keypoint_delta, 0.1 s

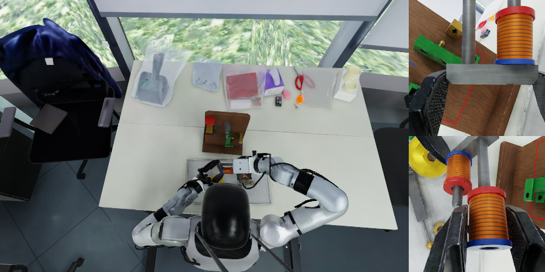R 126 864 275, -49 82 29, -3 -35 94, 29. L 54 912 275, 75 8 66, 34 81 -48, 64. Camera 1038, -1 91 41, 100 1 0

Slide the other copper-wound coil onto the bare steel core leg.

R494504501501496512502506485 L500500500495489507505512493
